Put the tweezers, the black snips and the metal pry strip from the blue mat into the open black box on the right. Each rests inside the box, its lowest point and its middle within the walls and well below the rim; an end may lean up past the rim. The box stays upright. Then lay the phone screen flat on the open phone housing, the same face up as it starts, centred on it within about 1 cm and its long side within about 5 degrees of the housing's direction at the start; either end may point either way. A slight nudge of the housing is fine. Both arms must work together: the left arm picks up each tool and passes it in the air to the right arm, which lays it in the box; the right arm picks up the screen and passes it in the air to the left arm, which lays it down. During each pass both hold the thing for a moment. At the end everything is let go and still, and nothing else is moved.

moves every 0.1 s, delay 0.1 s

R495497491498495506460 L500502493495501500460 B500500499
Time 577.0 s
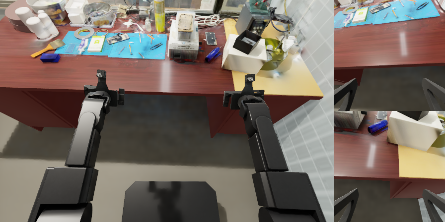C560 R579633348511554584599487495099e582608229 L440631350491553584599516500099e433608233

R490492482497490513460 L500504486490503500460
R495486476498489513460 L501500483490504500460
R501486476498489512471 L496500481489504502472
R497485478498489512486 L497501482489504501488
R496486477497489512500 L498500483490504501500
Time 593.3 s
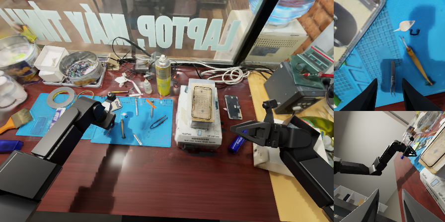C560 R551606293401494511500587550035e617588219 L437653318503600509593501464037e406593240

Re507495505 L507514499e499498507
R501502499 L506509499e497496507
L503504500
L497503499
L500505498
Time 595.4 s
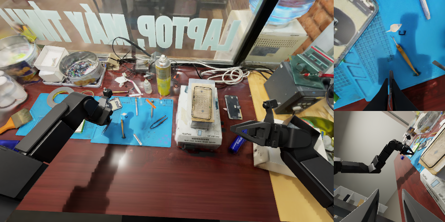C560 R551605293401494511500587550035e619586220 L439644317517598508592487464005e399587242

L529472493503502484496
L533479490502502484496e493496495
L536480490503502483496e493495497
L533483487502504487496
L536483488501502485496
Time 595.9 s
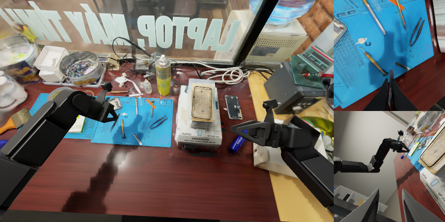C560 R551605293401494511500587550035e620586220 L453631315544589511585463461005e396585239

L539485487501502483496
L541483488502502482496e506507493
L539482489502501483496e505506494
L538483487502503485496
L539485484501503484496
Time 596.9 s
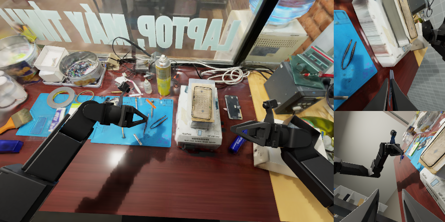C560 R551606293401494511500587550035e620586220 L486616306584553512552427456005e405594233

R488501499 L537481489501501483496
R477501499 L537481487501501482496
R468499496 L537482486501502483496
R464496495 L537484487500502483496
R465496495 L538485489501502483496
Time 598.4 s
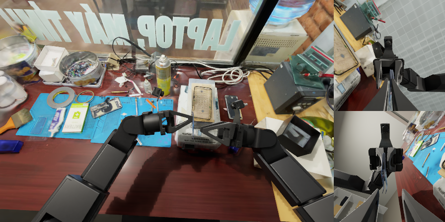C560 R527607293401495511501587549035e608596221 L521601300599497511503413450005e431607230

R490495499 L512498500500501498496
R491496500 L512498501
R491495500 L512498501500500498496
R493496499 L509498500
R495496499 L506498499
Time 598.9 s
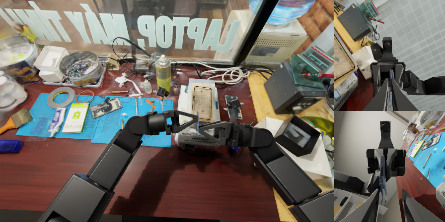C560 R524607293401495511501587549035e606597221 L525601300599495511501413450005e434608231

R496496499 L504499499
R497496499 L504499499
R497496499 L504499499
R497497499 L504499499
R497498499 L504498499
R498499500 L503499500
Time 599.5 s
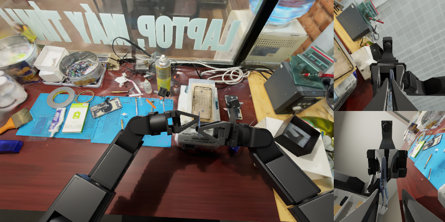C560 R524606293401495510501587549035e606597221 L526601300599495511501413450005e435608231

hold
hold
hold
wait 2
R500500499500500500464
R500500499500500500464
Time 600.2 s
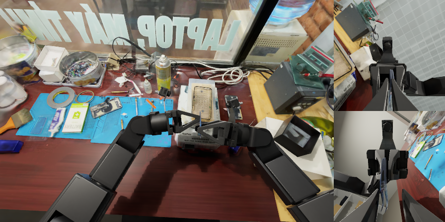C560 R523606293401495510500587550028e605597222 L526600300599494511500413450005e435608231

R500501500500500500479
R501503500499500499493 L500498499
R501502500499500499493 L500498498
R501502500499500500493 L500499499
R501502500
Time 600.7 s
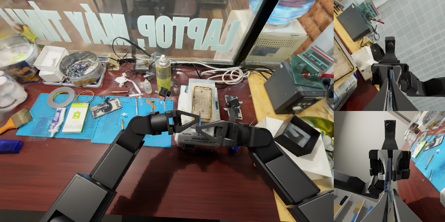C560 R523605293401495510500587550007e605597222 L526601300599495511501413450005e435608231

hold
R501502500
R501502500
R501502500
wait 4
L500499499500500499528
L500499499500500499528
L500501500500500500521
R499498500
R499498500
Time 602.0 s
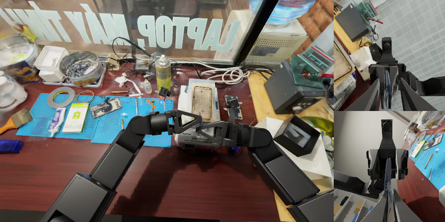C560 R523606293401495510500587549007e606597221 L526601300599494510500413450031e435608231

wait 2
R514499499500501496493 L487502499498499502500
R528498497499502493493 L474503498497498504500
R538498496499503488493 L465504497495494509500
R540500495497505484493 L463508500492490514500
R537498493497505483493 L468505498493490514500
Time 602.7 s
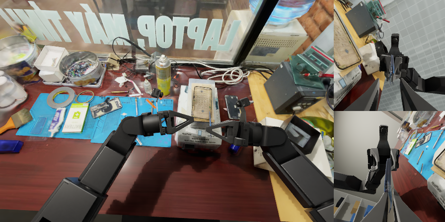C560 R533606293401507513512588546007e614591219 L519603299599504515510410458031e430606228

R537495493497504483493 L470504500494491513500
R537496494497504482493 L470509502493490514500
R537496495497504482493 L470512503492490515500
R536496495497504483493 L472512502492491514500
R536497495497504483493 L473512503493491514500
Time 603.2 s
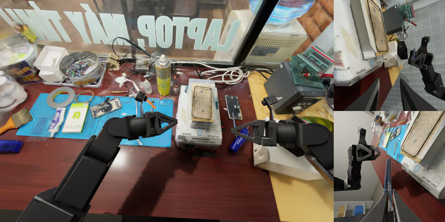C560 R552606292410538520543583536007e628576214 L506609300590533528539411477031e423604221

R536497495497504483493 L473514504492490514500
R537498495497503482493 L473514503492490514500
R536498495497503482493 L473514503492491514500
R536497495496504483493 L474514503492491514500
R535498495496504483493e513471494 L475514505492491515500
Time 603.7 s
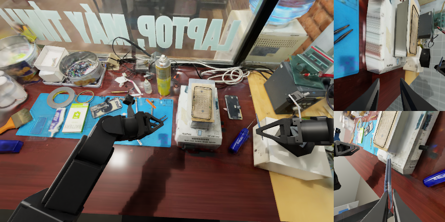C560 R571606292428565523569568526007e639559212 L494619302573559534563422502031e420603221

R536498495497503482493e511472496 L478511505492492514500
R535497496496504483493 L478510507493492514500
R536498495496504482493 L477512507493493514500
R535497496496503483493 L477513506492493514500
R534498495495503483493 L475515508492492515500
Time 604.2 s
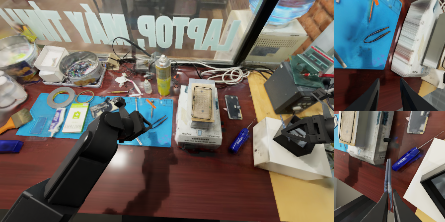C560 R590606290454586523589544514007e644545211 L483626303550581532578442525031e418602229

R536498497496503482493 L475518507491492516500
R535497496496503483493 L474521506490491516500
R535501496495504483493 L475522506490491516500e496493529
R534504496495504483493e503486507 L475523506490491516500
R526515497496503484493e501499511 L479527505490492516500
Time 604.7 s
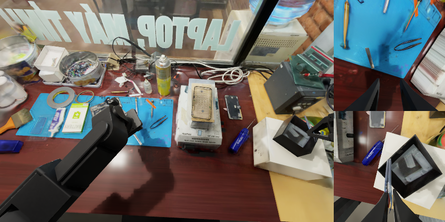C560 R609606290485597519599515504007e647534215 L473634304523595522583468546031e417599241

R516525497496503487493 L479527506491492516500
R508519498497502493493 L485519504493495511500
R503516500 L490518504494495510500
R501518499 L492519503495494510500
R501519499 L494519504495495510500
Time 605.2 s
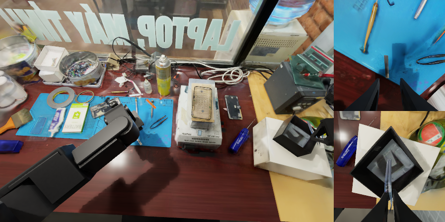C560 R615613289501599515600499501007e647536218 L467644305502599511581492558031e418596253

R501513500 L496513502496496506500
R502506501 L495511504498498504500
R501502501 L495510503
L497510502
L497510500
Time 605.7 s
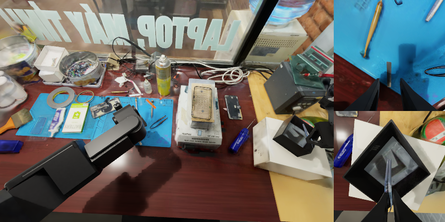C560 R615617288501599514600499500007e646539218 L467649306495600508580500560031e422597257

L495513497
L496514495
L496510497
L496507497
L496505498
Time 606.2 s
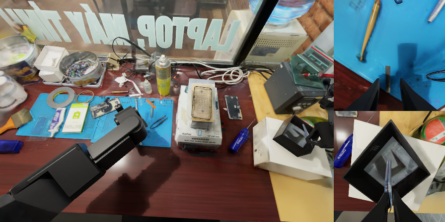C560 R615617289501599514600499500007e646539218 L467651306495600508580500560031e424599254

L496505497
L496505497
L496505497
L497504498
L499502499
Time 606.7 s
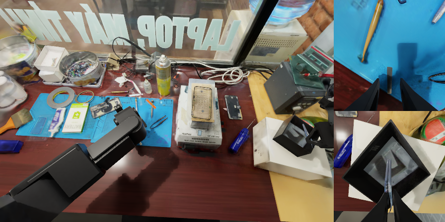C560 R615617289501599514600499500007e646540218 L466652306494600507579500561031e424599254

hold
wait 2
R501503510500502500493 L501506500500501499500
R501505519500504500493 L502510501
R500504518501503501493 L501509499
R500509508500502500493 L500506499
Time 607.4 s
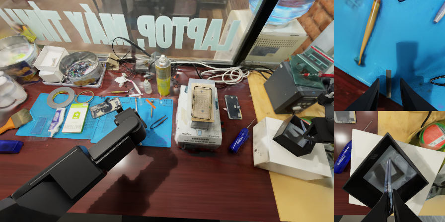C560 R615618293501599515600499497007e645544220 L467655306495600507580500561031e425600252

R502513502 L499503501
R498514503 L500504500500501500500
R500509502 L501503499
R500506502 L499504499
R500506501 L499505500
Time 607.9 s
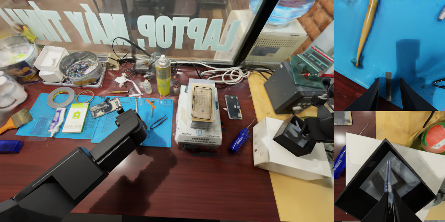C560 R616623294502599514600499495007e644549221 L467656306495600507580500560031e426601251

R500506501 L500505499e507506492
R500506501 L500505498e507506492
R500503501 L500505496
L498504497
L498505496
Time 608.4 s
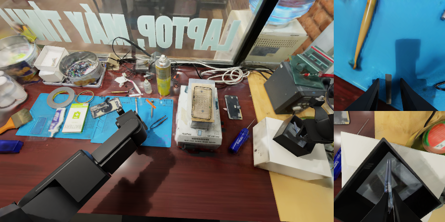C560 R616626294502599514600499495007e643550221 L467658306496600507580499560032e428602248

L498507495
L498506494
L498506494
R500500501500501500514 L497506495499500502468
R500500501500501500512 L497506494499500502468
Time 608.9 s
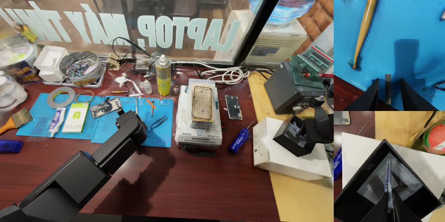C560 R616625295502599514600499495008e643550221 L466658306496600508579498561026e428603247

R499500501500500501510 L499503495500503501481e504503495
L503503497500503501493
L503504497499500500493
L503503497499500500493
L502503497
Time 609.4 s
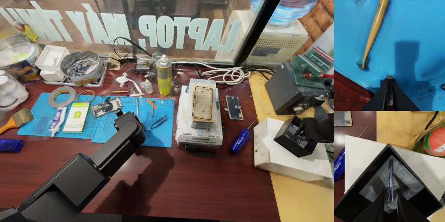C560 R616625295502599514600499495017e643550221 L465658305495600508579499561008e428603246

L503503497
L503503497
L503503497
L503503497
L503503497
L503503497
L503503497
L503503497
L503503497
L503503497
L503503497
L503503497
R498495492 L503503497
R496489485 L503503497
R493490480 L503503497
R495491484501497499500 L503503497
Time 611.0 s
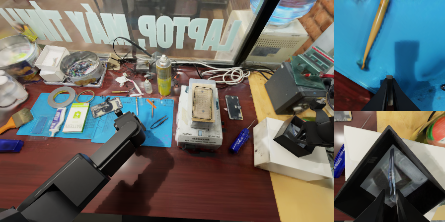C560 R614625291500599513600501493017e644549219 L465658305495600508579499561008e428603246

R495495486 L503503497
R497497487 L503503497
R499496493 L503503497
R500497493 L503503497
R500497493 L503503497
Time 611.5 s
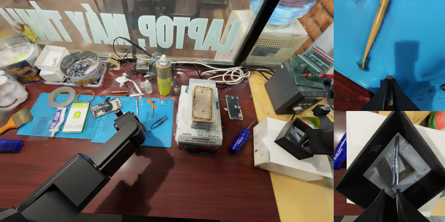C560 R613624285500599514600501494017e645545216 L465658305495600508579499561008e428603246

R500497491 L503503497
R499497492 L503503497
R499497492 L503503497
R499496492 L503503497
R499497494 L503503497
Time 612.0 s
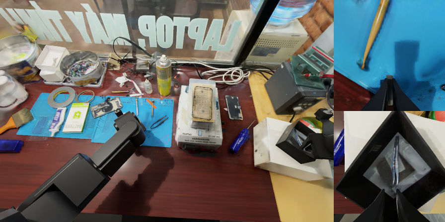C560 R613624282500599514600501494017e645543215 L465658305495600508579499561008e428603246

R499497497 L503503497
R499497500 L503503497
R499497500 L503503497
R499496500 L503503497
R499497500 L503503497
R500498500 L503503497
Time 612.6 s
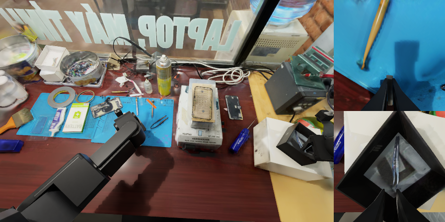C560 R613624281500599514600500495017e646541214 L465658305495600508579499561008e428603246

L503503497
L503503497
L503503497
L503503497
L503503497
L503503497
L503503497
R500490503 L503494497
R500479506 L503484497
R499468506501499502500 L502472503504506497493
R498465503502498504500 L498461511510509493493
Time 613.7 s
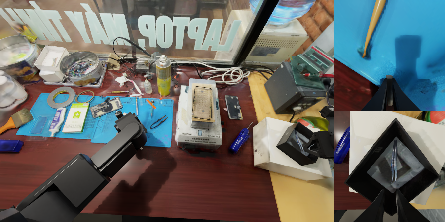C560 R613618282500599514600501495017e646537214 L467656301497600503579501561008e427603246

R493465501504496509518 L501457511513509488493
R487466503505495514518 L505458507513509485493
R480476505506496516510 L510464499512509485493
R472486505506498518500e494523480 L511464500513509486493
R467495503505497517500 L515465500513509485493
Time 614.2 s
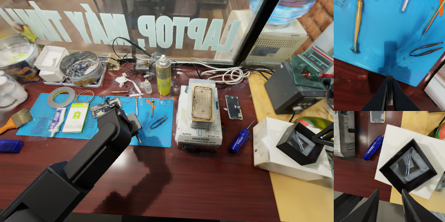C560 R606602284478596519597522504034e647530208 L471640304521596519585473545008e419601238

R464496508506496517500 L517467499512509485493e491499481
R462499506505495518500 L518470498512508486493e494500482
R464501506505496518500e494529499 L517470500513509487493
R465502506504497518500 L520471497511509486493
R466503507504497518500 L520472498511508487493
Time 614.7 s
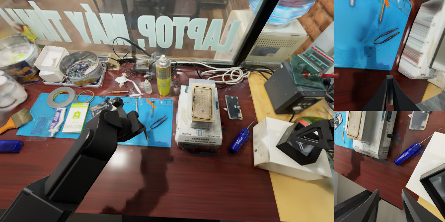C560 R587600285448582523585550517034e644540206 L481627303549582530579444524008e418602228

R467503507504496517500 L523470498512508485493
R466503508504497518500 L523471498512509485493
R465503508504497518500 L521473496511509486493
R465502508504497518500 L521473498511508486493
R465502508504497518500 L522473497511508486493
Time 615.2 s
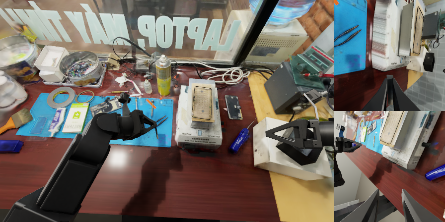C560 R569599287424560523565571529034e639556207 L493615301573559533563422499008e419603221

R464502509504496518500e476546506 L522475497510509486493
R464503509503496519500e474546508 L522477497510509486493
R463502510504497519500 L520480499509508487493
R464504509503496517500 L521481499509508487493
R463502509503495518500 L522481500510508487493
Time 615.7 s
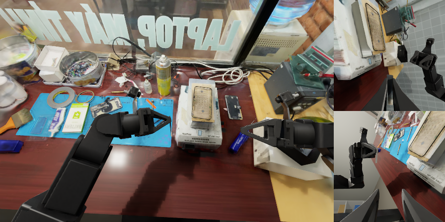C560 R551598289407532519537584540034e629575210 L505601299591531527538411474008e423604220

R463501509504495518500 L524482500509509486493
R464502509503496517500 L525483502509509487493
R477503507501498511500 L518491503506506493493
R480503507501498509500 L518495503504505494493
R480501505502497509500 L519495501506506493493e515505512
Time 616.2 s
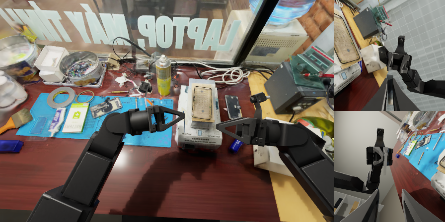C560 R536597291401506514512587548034e616589215 L514593298598507519515410459008e429606223

R477501507501498509500 L521495502506506493493
R480501505500498508500 L517497503504505494493
R485501505500499504500 L514499503502504497493
R487502506 L513499503
R487500504 L512497501502502499493
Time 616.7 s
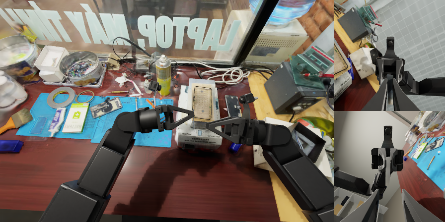C560 R529597292401496511502587550034e610594218 L520592299599496513503412453008e434608226

R487499504 L511497501503502499493
R487498503 L511499502503502500493
R487497504 L512498501503502500493
R488496503 L511497501
R490496503 L507498501
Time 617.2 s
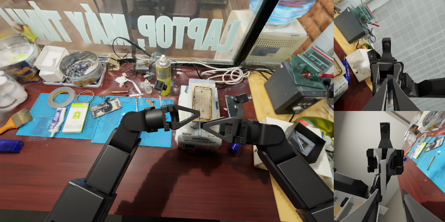C560 R526598292401496511502587549034e608596219 L524592299599494512500413451008e437609228

R493496502 L505498501
R494497502 L504498501
R494497502 L503498501
R494497502 L503498501
R494497502 L504498501
R496497502 L502499500
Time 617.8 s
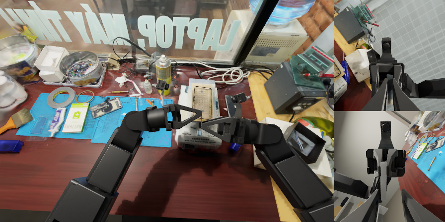C560 R524597293401496511502587549034e607596219 L525591299599494511500413451008e438609228

R498499501
hold
hold
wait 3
R500500500500500500465
R500500500500500500465
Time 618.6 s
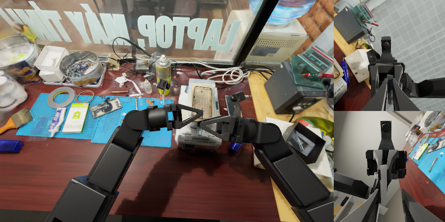C560 R523597293401495510501587550027e606597220 L526591299599494511500413450008e438609229

R500501501500500500479
R501503501499500500493 L500497499
R501503501499500500493 L500498499
R501503502499500500493 L500498499
R501503501 L500498499
R501503501 L500498499
R501503501 L500498499
R501503501 L500498499
R501503501 L501497499
R501502501 L500498499
R501502501 L500498499
R501502501 L501498499
R501502501 L500498499
R501502501 L501498499
R501502501 L500498499
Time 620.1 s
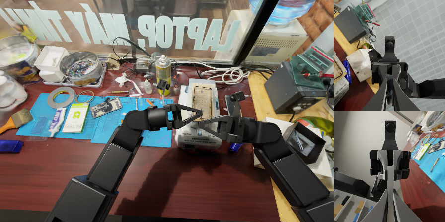C560 R523596293401494509500586550007e606597220 L525592300599495511501413451008e438609229

R501502501 L500498499
R501503501 L500498499
R501503501 L500499499500500500534
R501503501 L501499499500500500534
R501502501 L501501500500500500526
L500506502498500500507
R500499498 L500507503
R500499498 L500507503
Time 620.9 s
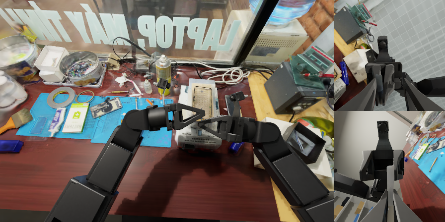C560 R523597293401495510500587549007e607596220 L526590299599494509499414449041e437608229

R500499498 L500506503
R513499497500501497493 L487506501499499503500
R526498496499502494493 L474506500500500505500
R537498494498503488493 L466508500502501512500
R538498494497504484493 L465509502503502518500
R535495493497504483493 L470507504505503520500
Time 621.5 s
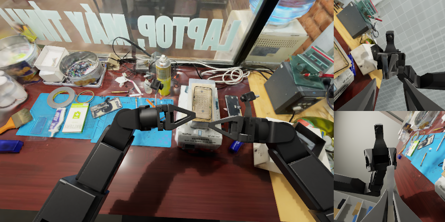C560 R533599293401507514513589545007e614591217 L518594298600504507507413451041e431607230

R534495493497505483493 L473506509507503520500
R534497493498504483493 L475509511507503519500
R533498492497504484493 L477514511505503519500
R533499494497504483493 L480516511504504520500
R533498493497504483493 L481517511505504520500
